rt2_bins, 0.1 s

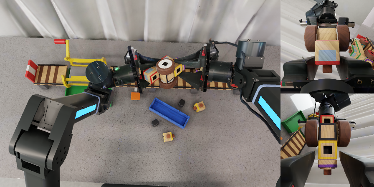R 418 -106 302, 27 92 -27, 37 16 91, 45. L 432 -58 287, 21 -97 9, -39 -17 -91, 31. Camera 150 3 845, 33 1 -94, -1 -100 -1

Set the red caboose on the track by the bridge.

0 128 127 128 128 128 128 114 132 129 126 135 118 127 255
